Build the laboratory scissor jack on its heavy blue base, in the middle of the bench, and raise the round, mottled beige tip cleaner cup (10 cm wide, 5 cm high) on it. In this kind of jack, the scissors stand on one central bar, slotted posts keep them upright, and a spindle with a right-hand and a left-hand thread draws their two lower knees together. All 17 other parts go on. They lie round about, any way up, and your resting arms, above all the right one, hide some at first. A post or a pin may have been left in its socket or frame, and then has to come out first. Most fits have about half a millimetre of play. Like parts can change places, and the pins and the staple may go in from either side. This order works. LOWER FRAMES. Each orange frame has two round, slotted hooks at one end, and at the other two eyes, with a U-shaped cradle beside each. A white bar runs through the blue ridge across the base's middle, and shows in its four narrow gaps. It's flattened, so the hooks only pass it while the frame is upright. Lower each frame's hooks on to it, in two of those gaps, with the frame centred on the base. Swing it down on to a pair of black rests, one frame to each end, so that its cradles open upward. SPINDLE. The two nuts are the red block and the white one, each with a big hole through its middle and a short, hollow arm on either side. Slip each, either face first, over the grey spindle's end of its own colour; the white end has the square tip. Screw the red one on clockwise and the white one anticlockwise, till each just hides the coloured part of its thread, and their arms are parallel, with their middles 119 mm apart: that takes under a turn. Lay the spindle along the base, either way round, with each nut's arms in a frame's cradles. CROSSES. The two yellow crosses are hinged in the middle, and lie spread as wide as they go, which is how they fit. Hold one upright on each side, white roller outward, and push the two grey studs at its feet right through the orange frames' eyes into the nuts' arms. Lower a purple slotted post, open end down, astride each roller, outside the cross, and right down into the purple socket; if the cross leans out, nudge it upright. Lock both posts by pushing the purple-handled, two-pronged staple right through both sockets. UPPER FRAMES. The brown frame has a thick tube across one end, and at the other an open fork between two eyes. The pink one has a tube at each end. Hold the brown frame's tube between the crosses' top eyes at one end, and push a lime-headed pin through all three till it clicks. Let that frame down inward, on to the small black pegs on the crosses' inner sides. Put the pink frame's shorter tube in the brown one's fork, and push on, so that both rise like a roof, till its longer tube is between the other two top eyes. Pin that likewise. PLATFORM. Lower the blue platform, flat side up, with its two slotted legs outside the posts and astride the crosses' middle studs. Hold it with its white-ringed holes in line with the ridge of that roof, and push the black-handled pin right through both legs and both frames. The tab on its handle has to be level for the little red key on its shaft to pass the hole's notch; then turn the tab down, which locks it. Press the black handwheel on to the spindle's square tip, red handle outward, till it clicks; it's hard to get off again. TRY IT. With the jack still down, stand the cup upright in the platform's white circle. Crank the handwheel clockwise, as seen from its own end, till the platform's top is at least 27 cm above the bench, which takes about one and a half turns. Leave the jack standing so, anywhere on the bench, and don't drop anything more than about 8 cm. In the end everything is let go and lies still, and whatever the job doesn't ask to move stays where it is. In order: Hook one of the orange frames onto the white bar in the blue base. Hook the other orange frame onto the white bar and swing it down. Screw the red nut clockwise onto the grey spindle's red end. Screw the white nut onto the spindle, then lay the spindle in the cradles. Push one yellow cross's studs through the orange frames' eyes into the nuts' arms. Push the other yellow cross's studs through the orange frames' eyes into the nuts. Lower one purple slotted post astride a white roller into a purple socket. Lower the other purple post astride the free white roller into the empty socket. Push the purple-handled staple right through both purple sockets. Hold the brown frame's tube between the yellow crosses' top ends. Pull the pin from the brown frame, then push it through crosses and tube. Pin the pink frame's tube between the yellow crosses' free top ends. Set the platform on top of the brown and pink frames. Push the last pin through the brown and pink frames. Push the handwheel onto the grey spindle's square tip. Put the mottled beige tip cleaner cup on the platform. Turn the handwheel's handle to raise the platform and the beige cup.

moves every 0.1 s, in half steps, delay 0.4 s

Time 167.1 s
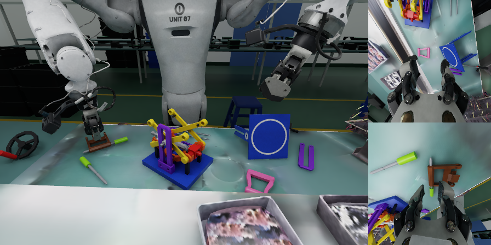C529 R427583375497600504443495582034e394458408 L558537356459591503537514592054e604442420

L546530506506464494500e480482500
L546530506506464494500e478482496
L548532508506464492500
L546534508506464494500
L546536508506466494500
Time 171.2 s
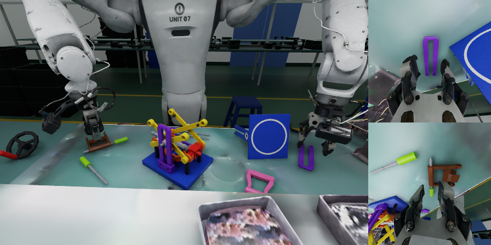C529 R427583375497600504443495582034e394458408 L604587361491598485415500553054e604455410

L498516500
L498516500
L498514500
L498510500
L498508498500500500495
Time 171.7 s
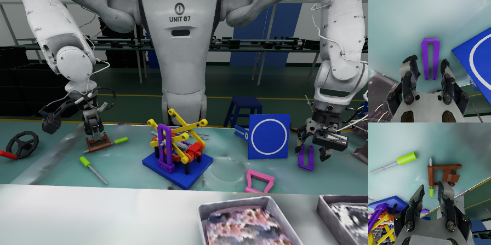C529 R427583375497600504443495582034e394458408 L604591361491598485416500554054e604459408

L498508498500500500495
L498506500e506506502
Le506504504
hold
hold
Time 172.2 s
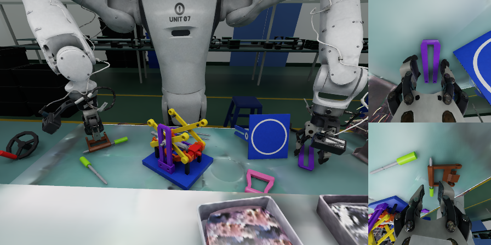C529 R427583375497600504443495582034e394458408 L604593361491599485416500554051e604461407

hold
L502500500500500500460
L500500500500500500460
L500500500500500500461
L500500502500500500461
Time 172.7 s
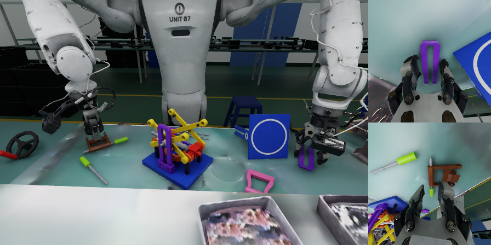C529 R427583375497600504443495582034e394458408 L604594361491598485416500554050e604462408

L500500502500500500461
hold
hold
hold
hold
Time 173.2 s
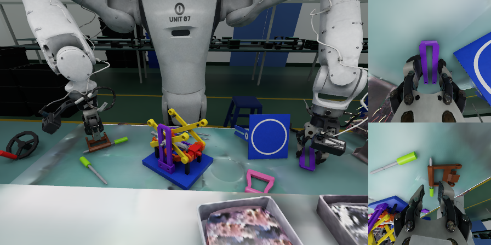C529 R427583375497600504443495582034e394458408 L604594361491598485416500554040e606459410

L504462506
L506422512500500502490
L514416538498498510490
L523428568496496516490
L513452578498496518490e557470600
L497466566496498518490e547484590
L489474564496498520490
L494484538498498512490
L482488534496500512490
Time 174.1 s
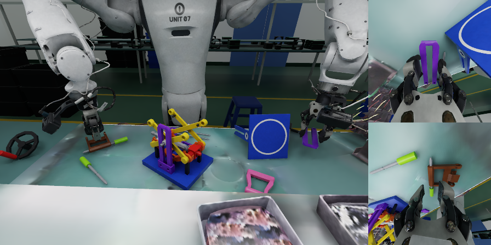C529 R427583375497600504443495582034e394458408 L608577374483597485415493553040e612449423

L466484546492502516490
L460486562494500520490
L474490536496500512490
L468492528494500512490
L448490530490500516490
